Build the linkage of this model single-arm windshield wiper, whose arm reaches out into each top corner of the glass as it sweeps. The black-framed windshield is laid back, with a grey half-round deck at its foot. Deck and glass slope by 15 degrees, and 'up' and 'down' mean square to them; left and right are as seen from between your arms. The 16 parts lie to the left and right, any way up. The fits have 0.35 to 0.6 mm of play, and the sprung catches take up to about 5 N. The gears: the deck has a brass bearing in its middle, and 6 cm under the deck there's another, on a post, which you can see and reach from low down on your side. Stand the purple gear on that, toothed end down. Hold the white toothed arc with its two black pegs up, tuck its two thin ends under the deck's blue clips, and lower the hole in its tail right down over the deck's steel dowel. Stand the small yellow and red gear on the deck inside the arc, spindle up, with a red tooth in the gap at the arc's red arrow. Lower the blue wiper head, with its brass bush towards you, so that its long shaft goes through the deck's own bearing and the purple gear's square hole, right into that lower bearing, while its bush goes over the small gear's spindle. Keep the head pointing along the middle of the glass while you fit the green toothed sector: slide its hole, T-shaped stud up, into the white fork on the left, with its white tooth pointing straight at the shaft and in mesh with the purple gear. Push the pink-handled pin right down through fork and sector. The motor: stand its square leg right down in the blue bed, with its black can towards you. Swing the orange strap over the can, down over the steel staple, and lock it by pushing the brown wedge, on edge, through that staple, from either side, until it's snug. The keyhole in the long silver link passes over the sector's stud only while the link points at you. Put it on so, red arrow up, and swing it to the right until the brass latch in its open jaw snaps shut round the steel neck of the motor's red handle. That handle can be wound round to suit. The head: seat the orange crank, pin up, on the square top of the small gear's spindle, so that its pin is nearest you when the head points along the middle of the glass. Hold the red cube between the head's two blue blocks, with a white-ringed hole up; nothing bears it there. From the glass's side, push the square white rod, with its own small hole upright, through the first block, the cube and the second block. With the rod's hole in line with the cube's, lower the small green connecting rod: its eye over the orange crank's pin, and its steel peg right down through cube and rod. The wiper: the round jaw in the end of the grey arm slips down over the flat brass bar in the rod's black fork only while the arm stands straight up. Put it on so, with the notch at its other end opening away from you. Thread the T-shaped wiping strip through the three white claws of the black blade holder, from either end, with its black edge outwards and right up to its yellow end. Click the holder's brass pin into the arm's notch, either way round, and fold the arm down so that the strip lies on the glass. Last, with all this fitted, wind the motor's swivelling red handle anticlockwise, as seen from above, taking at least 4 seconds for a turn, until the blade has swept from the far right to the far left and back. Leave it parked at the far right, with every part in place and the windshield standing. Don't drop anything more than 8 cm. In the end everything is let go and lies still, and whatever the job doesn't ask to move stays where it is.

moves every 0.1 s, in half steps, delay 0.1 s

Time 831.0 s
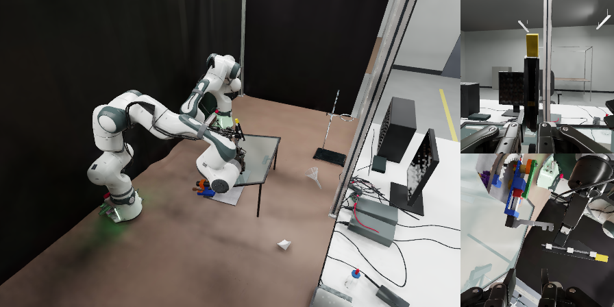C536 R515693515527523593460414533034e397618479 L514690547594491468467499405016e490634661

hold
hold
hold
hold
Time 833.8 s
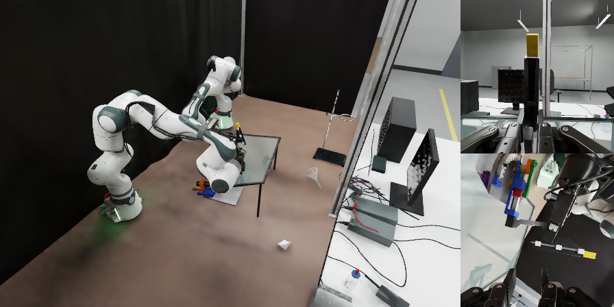C536 R515693515527523593460414533034e397618479 L515696546594491468467499406016e491637658

L496498500
L496498502
hold
hold
hold
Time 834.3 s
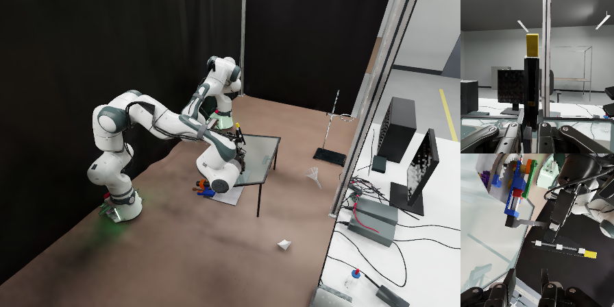C536 R515693515527523593460414533034e397618479 L515695545594490467467498406016e491637658

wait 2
L504506500
L506510501
L506516501
L506520499
L506522499
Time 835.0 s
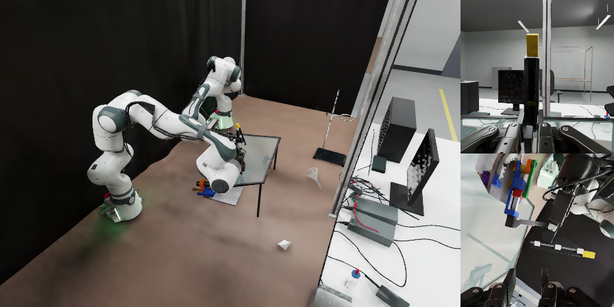C536 R515693515527523593460414533034e397618479 L516696546594490468467499405016e491638658

L506522499
L506522497
L504520496
L502518496
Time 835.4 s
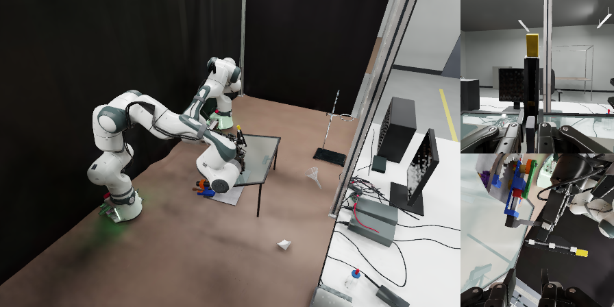C536 R515693515527523594460414533034e397618479 L517699546594491468468499405016e491639657

L500516496
L500514496
L498514498
L498510498
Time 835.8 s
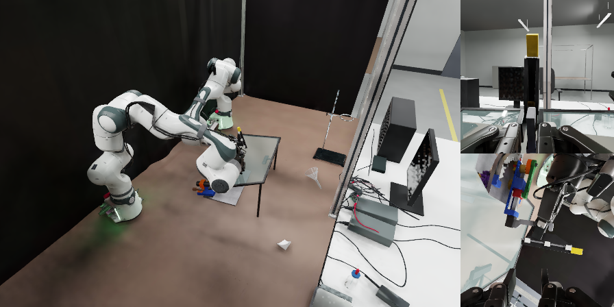C536 R515693515527523594460414533034e397618479 L517702546594491468468499405016e491640656

L498506498
L498502496
hold
hold
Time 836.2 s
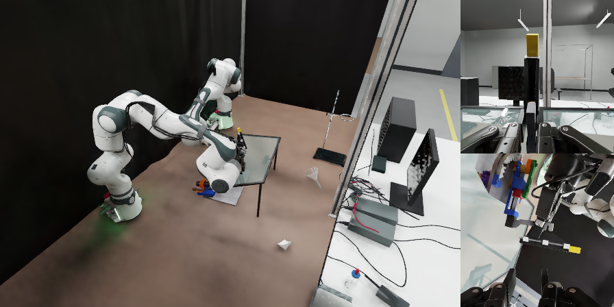C536 R515693515527523594460414533034e397618479 L517703546594491468467499405016e491640656

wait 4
L498502502
L496502502
L494504503
L492504503
L492504503
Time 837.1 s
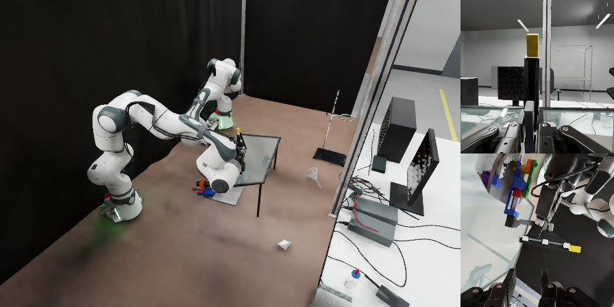C536 R515693515527523594460414533034e397618479 L516703545594490467467499406016e491641655

L491504505
L493504505
L493504505
L495504506
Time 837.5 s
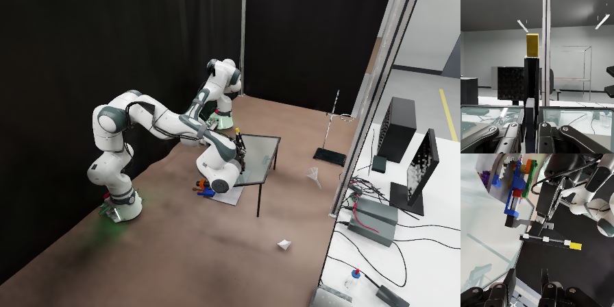C536 R515693515527523594460414533034e397618479 L515704546594490467467499406016e490641655

L498504504
L500502504
L500502504
L500502504
L500502504
L500502504
L500502504
L498502504
L495504506
L493506505
L491506507
L489508507500500500490
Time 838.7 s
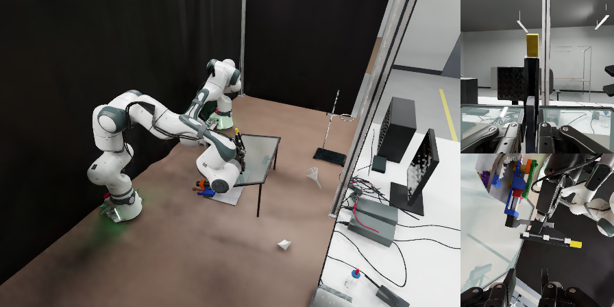C536 R515693515527523594460414533034e397618479 L514704546594490467467499406016e490641655

L489508507
L489506507
L485508507
L483508506
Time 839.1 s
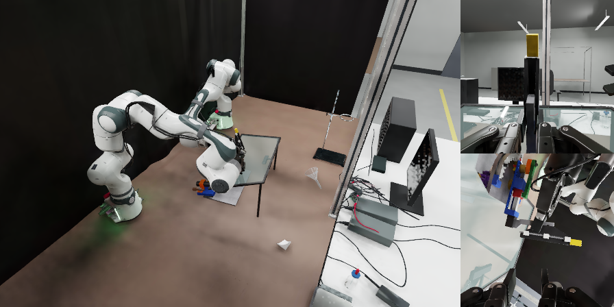C536 R515693515527523594460414533034e397618479 L514704546594489467467499406016e490642655

L481510506
L483508506
L487506507
L491506505
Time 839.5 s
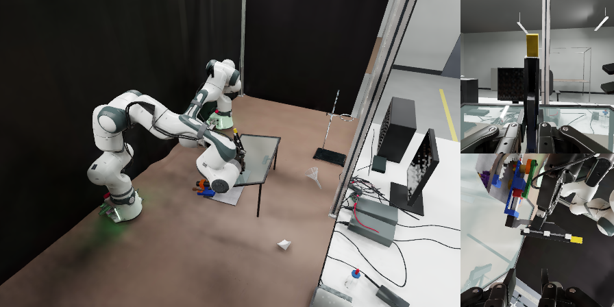C536 R515693515527523594460414533034e397618479 L512705547594489467467499406016e489642654

L491506505
L491506505
L491506505
L491506505
L491506505
L496510504
L498512502500500500490
L502514500
L506516499
L510514497505500511490
L515512493508500519490
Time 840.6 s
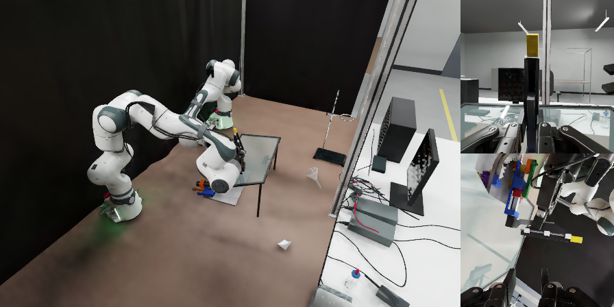C536 R515693515527523594460414533034e397618479 L512705547594488467467498406016e489642654

L519512492511500529490
L523510492517502536490
L527508492520502540490
L529508493522504542490
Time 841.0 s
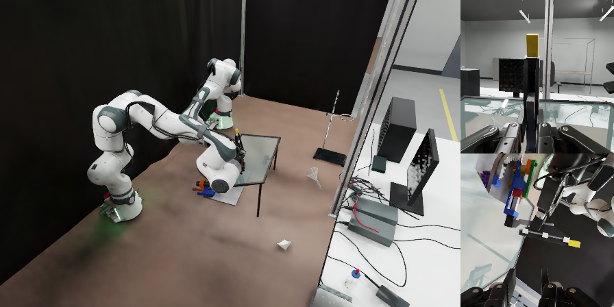C536 R515693515527523594460414533034e397618479 L513705546595499468468496405016e491640656

L531510495520504540490
L533510495520504540490
L530512497521504538490
L530512497521504538490
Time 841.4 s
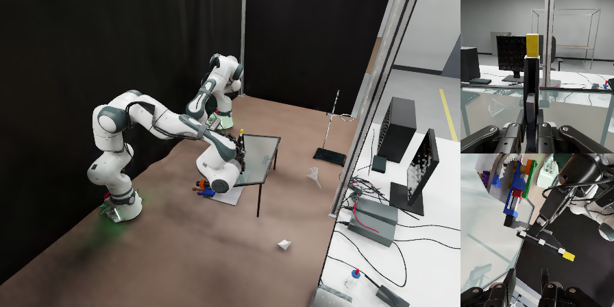C536 R515693515527523594460414533034e397618479 L516704545593519468468497405016e496635661

L530512497519504538490
L528512497519504536490
L524512498516504528490
L518512500510504517490
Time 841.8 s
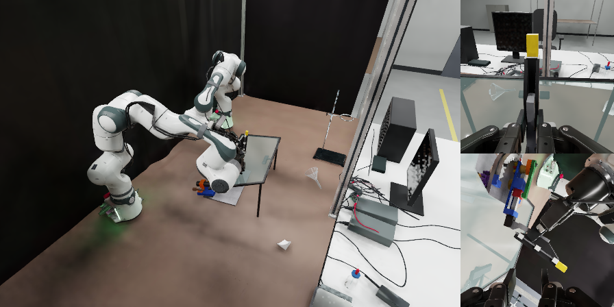C536 R515693515527523594460414533034e397618479 L518704544588536470468498405016e499631665

L514512503509504509490
L510512503508504505490
L510512505508504505490
L510512505508504505490
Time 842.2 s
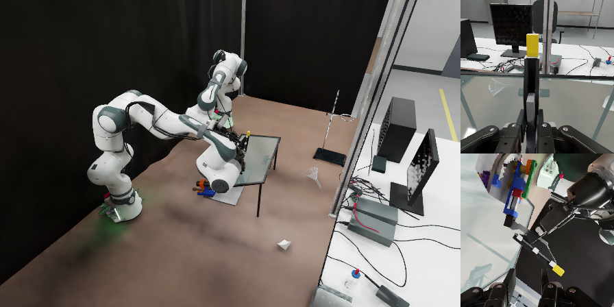C536 R515693515527523594460414533034e397618479 L519704543587540470468498405016e500630666

L510512505506502505490
L510510505506502505490
L510510505506502505490
L516510503509502515490
L522510502514502525490
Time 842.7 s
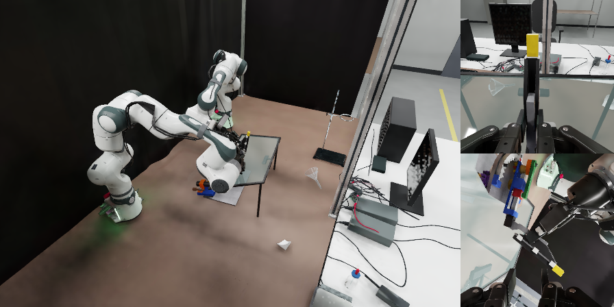C536 R515693515527523594460414533034e397618479 L519704543586541470468498405016e501630666

L526512498517502534490
L530512497517502538490
L530514497517502538490
L526514496517502538490
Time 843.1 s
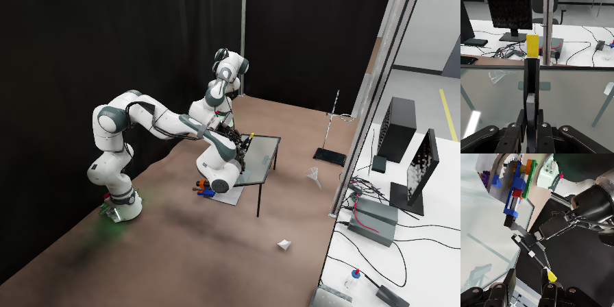C536 R515693515527523594460414533034e397618479 L521705543579555473468499405016e504629668

L520512498512504527490
L516512497512504527490
L514514497512504527490
L510512497512504523490
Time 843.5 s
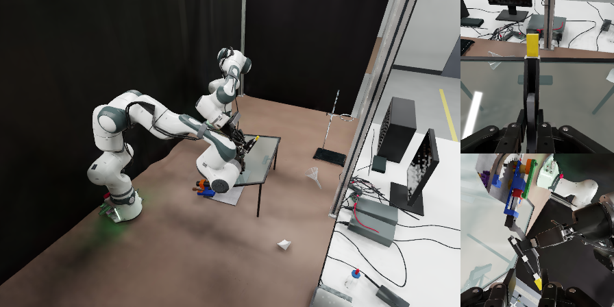C536 R515693515527523594460414533034e397618479 L525706542570568476468500405016e507629669

L508510497508504517490
L505508494505502509490
L503506494503502506490
L501506492
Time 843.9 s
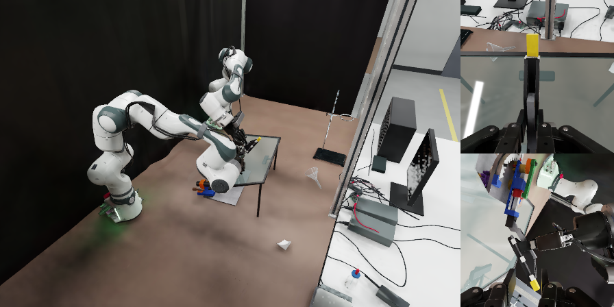C536 R515693515527523594460414533034e397618479 L525707543565573478468500405016e509628670

L503506494
L505508494
L505508494
L502506496
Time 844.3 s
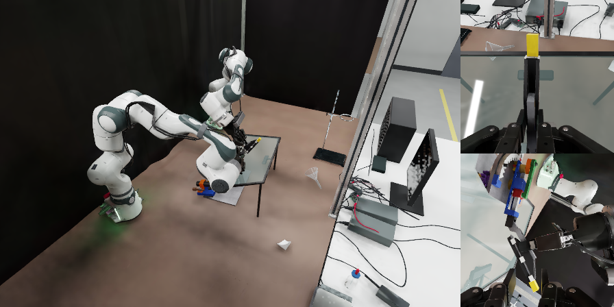C536 R515693515527523594460414533034e397618479 L526707542564574479468501405016e510629670

L498504498
L496502500
L496500502
L496500502
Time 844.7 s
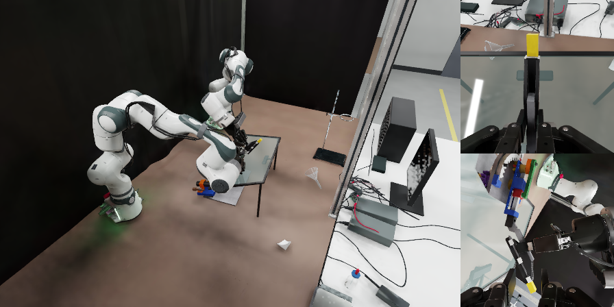C536 R515693515527523594460414533034e397618479 L526707542563575479467501405016e510630669

L496502502
L498502504
L498502504
L504508500507500515490
L512512499511500529490
L516520495516500544490
L523526490518500550490
L523532486517500552490
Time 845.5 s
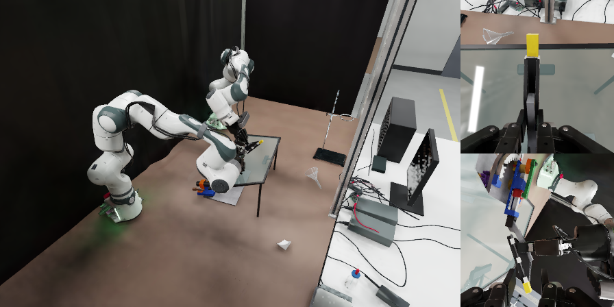C536 R515693515527523594460414533034e397618479 L527708542551584484467502406016e513631669

L520534484517500552490
L515532487518500548490
L509526489518500542490
L503520492515500536490
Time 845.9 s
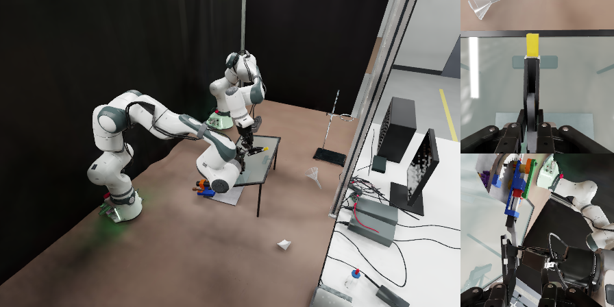C536 R515693515527523594460414533034e397618479 L531713541527596491466501406016e521637666

L499514492513500531490
L498510496513500529490
L498508498514500525490
L498508498512500523490
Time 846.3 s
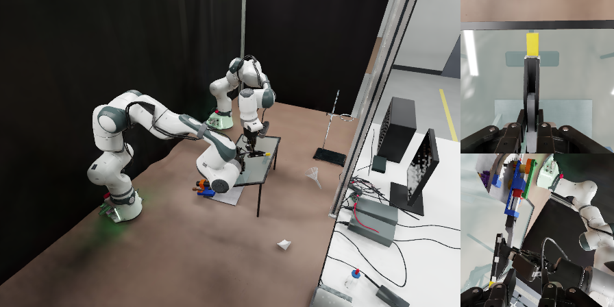C536 R515693515527523594460414533034e397618479 L532716540509600497466500406016e524645662

L498506496509498513490
L498504496505498507490
hold
hold
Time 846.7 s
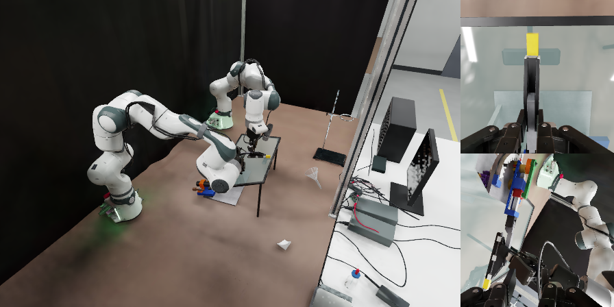C536 R515693515527523594460414533034e397618479 L532717540500600500466500406016e525649659

hold
hold
hold
hold
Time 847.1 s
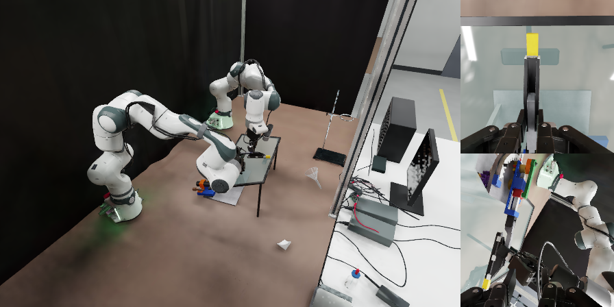C536 R515693515527523594460414533034e397618479 L531717540499600500466500406016e525650659

hold
hold
hold
hold
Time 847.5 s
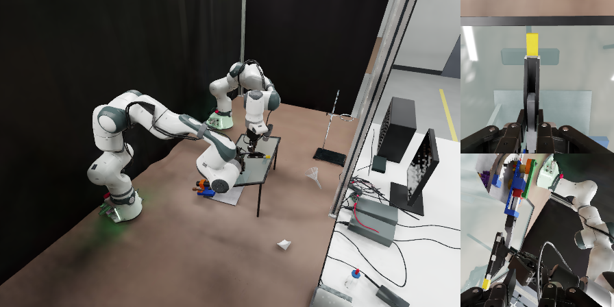C536 R515693515527523594460414533034e397618479 L531717540500600501467501406016e525650658

hold
L500500502502502496526
L500500502502502496526
L500488502502500496526
L502472500500500496517
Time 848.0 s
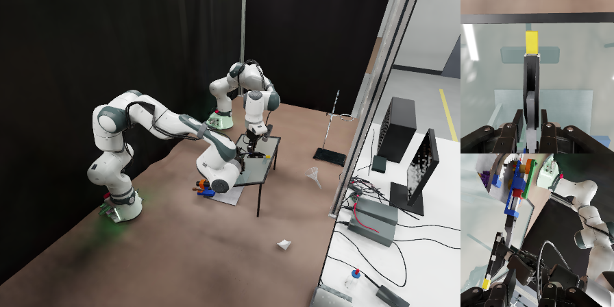C536 R515693515527523594460414533034e397618479 L530717540499600502466502406031e524651658

L512444499498498496505
L520424500
L522434500
L520450502
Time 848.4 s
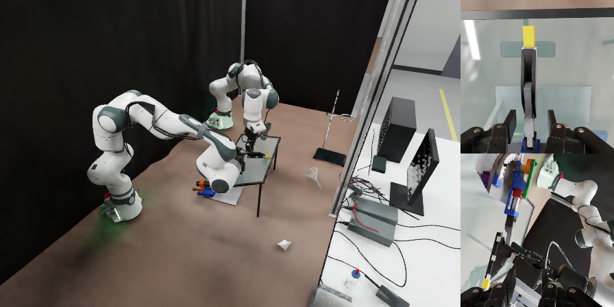C536 R515693515527523594460414533034e397618479 L529713539499600503466502406042e522651656

L518468504
L518480504
L518484506
L518484506
